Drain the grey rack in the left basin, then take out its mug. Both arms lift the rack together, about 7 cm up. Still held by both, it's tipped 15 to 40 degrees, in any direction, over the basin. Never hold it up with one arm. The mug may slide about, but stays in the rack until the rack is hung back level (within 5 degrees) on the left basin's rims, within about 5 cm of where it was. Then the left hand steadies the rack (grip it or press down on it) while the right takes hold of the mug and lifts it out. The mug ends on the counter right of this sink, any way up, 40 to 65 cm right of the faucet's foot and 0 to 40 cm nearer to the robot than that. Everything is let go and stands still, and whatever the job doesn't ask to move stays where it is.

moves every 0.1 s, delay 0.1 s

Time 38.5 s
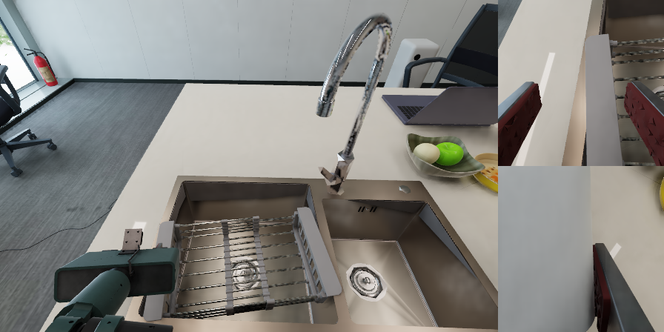C542 R667606307483577562576471558011e680520196 L451613313481569570598513514050e459615211 E500543

R561500495502508498490
R558500496502508498490
R548502497502507499490
R539504497501506499490
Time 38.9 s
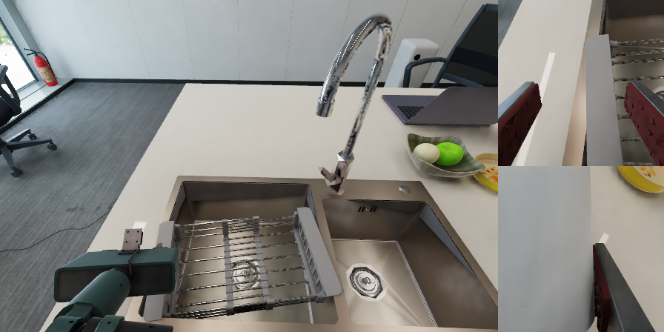C542 R693607305493576565582467547012e681526192 L451612313481569570598513514050e459615211 E500543

R530511498501504499490
R522519498501503499490
R511523499
R502524500
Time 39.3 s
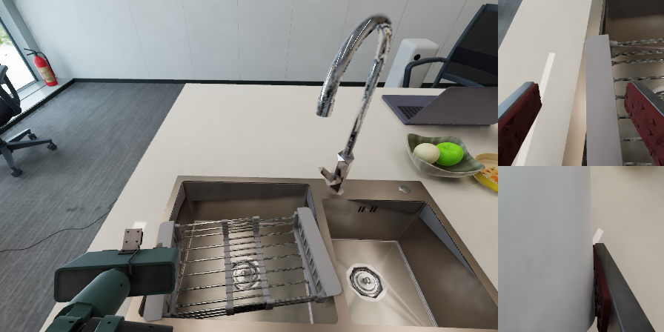C542 R704613304497575566584466542012e682532192 L451612313481569570598513514050e459615211 E500543

R500518500
R500511500
R500509500
R500509501
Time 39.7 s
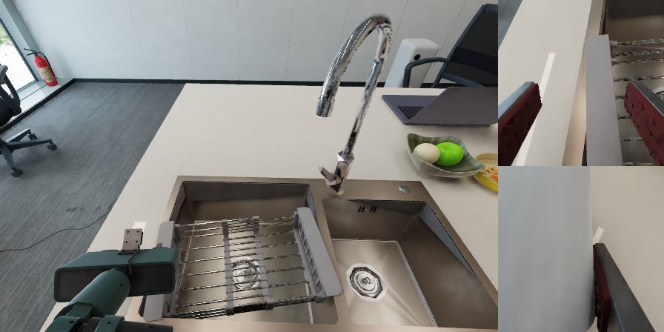C542 R704620304497575566584466542012e682535193 L451612313481569570598513514050e459615211 E500543

R500505500
hold
hold
hold
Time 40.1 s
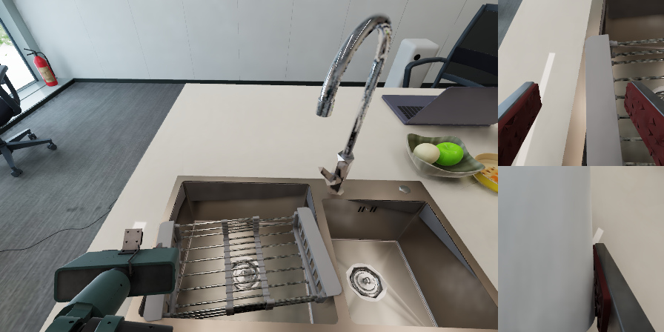C542 R705621304497575567584466542012e683536193 L451612313481569570598513514050e459615211 E500543

R500500500500500500521
R500500500500500500521
R500500500500500500512
hold
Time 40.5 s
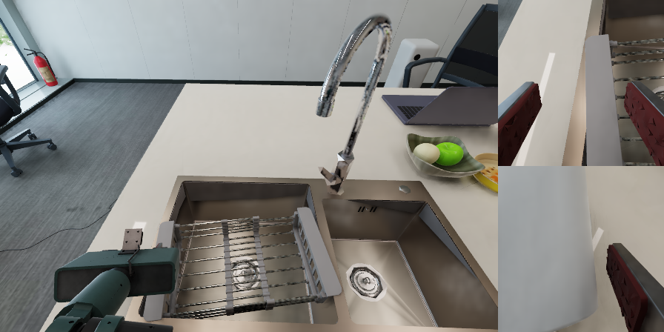C542 R705621304497575566584466542032e683536193 L451612313481569570598513514050e459615211 E500543

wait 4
R504499493
R507497485
R509492480
R509489479
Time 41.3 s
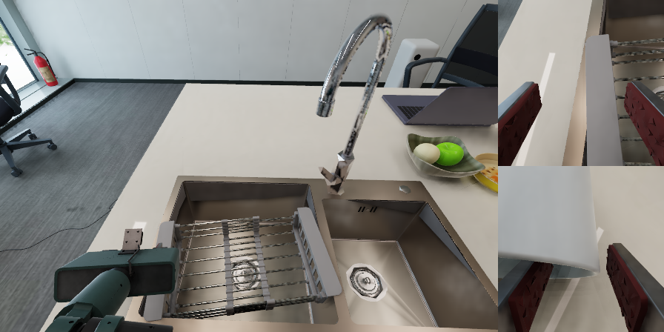C542 R706621300497575566584466542032e682533192 L451612313481569570598513514050e459615211 E500543

R510482479
R509474480e490468494
R509471481e489466497
R508471482
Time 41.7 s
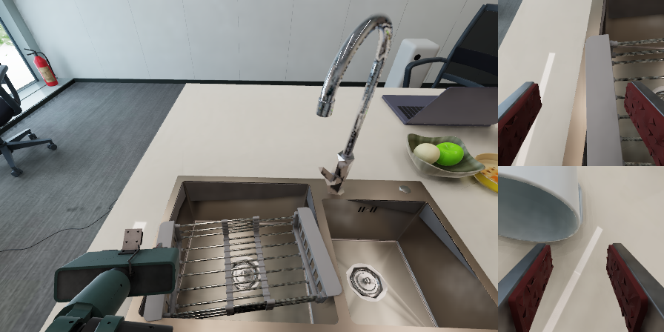C542 R710612291497575566584466542032e678523188 L451612313481569570598513514050e459615211 E500543

R506477487
R504484491
R502492495
R501498499e498494504
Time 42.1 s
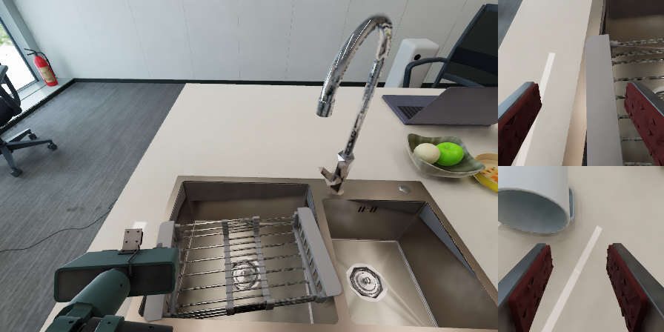C542 R713603286497575566584466542032e675515186 L451612313481569570598513514050e459615211 E500543

Re499495504
hold
hold
hold
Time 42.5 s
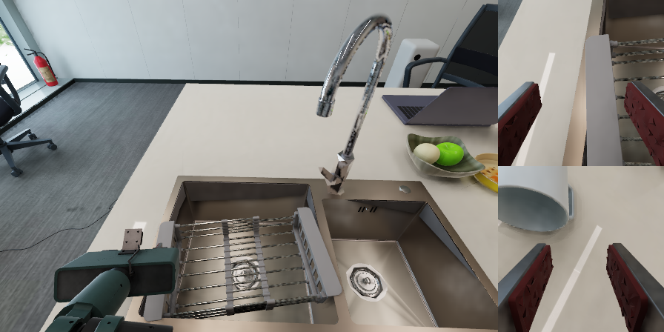C542 R713603286497575566584466542032e675514186 L451612313481569570598513514050e459615211 E500543

hold
hold
hold
hold
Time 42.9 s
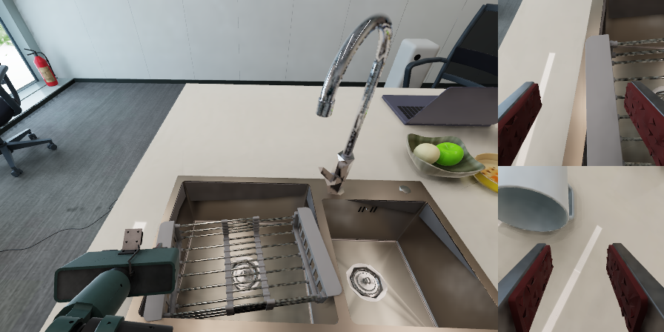C542 R713603286497575566584466542032e675514186 L451612313481569570598513514050e459615211 E500543

hold
hold
hold
hold
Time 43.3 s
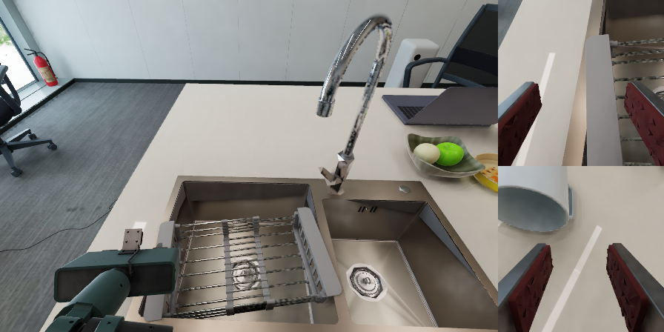C542 R713603286497575566584466542032e675514186 L451612313481569570598513514050e459615211 E500543

hold
hold
hold
hold
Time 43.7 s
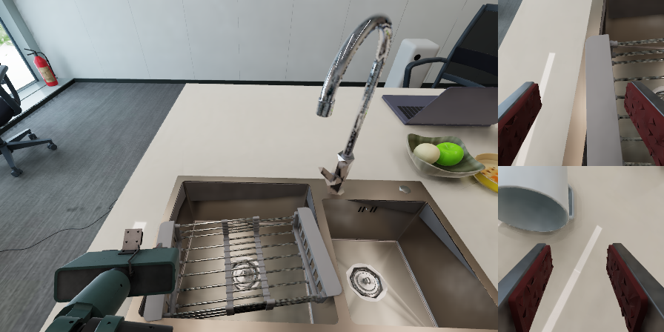C542 R713603286497575566584466542032e675514186 L451612313481569570598513514050e459615211 E500543

done
